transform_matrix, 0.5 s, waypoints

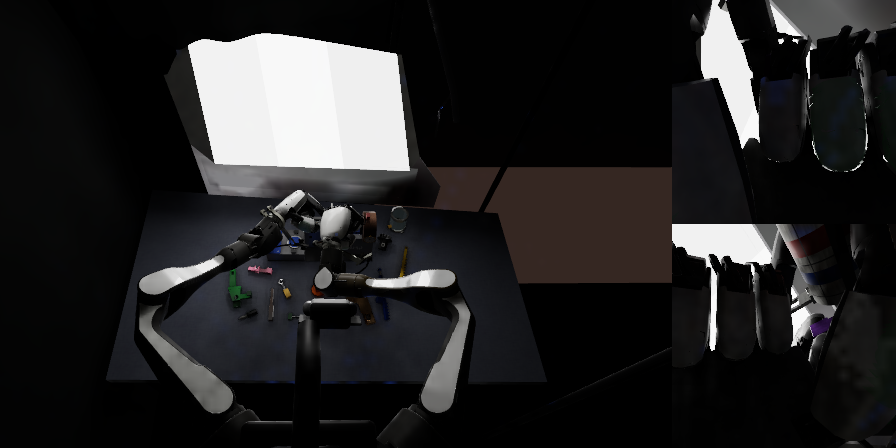R 547 -64 139, 59 -14 -80, -81 0 -59, 42, tips 29 106 70, 31 39 76, 19 75 5, 35 73 -7, 50 72 -24. L 550 11 169, 1 -100 3, 100 1 -7, 14, tips 39 -96 65, 37 -56 67, 19 -76 8, 34 -74 -5, 46 -74 -24. Camera -130 -3 1137, 57 -1 -82, 0 -100 2
right matrix: -0.086 -0.805 0.587 0.547 -0.990 0.001 -0.144 -0.064 0.116 -0.593 -0.797 0.139; gripper: 0.042; thumb: 0.029 0.106 0.070; index: 0.031 0.039 0.076; middle: 0.019 0.075 0.005; ring: 0.035 0.073 -0.007; little: 0.050 0.072 -0.024
left matrix: -0.065 0.998 0.011 0.550 -0.029 0.009 -1.000 0.011 -0.997 -0.065 0.028 0.169; gripper: 0.014; thumb: 0.039 -0.096 0.065; index: 0.037 -0.056 0.067; middle: 0.019 -0.076 0.008; ring: 0.034 -0.074 -0.005; little: 0.046 -0.074 -0.024

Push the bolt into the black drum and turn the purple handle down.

right matrix: -0.095 -0.806 0.584 0.548 -0.988 0.004 -0.155 -0.066 0.122 -0.592 -0.797 0.138; gripper: 0.026; index: 0.031 0.038 0.076
left matrix: -0.081 0.997 0.010 0.549 -0.112 0.001 -0.994 0.010 -0.990 -0.082 0.112 0.167; gripper: 0.000; thumb: 0.039 -0.097 0.065; index: 0.037 -0.055 0.068
